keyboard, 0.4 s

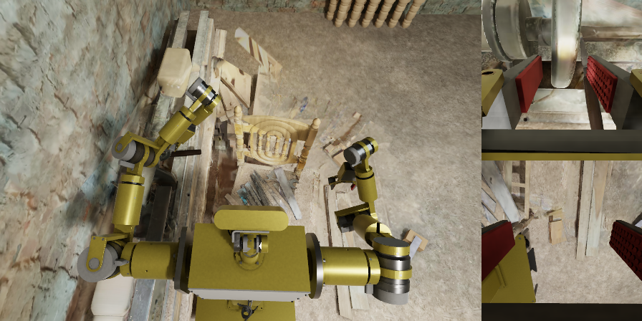R 466 1157 547, 2 100 -1, 100 -2 -5, 83. L -322 967 667, -65 76 1, 2 0 100, 44. Camera 1445, 0 86 52, 100 1 0

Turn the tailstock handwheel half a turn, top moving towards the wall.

L> a7 f9 x5
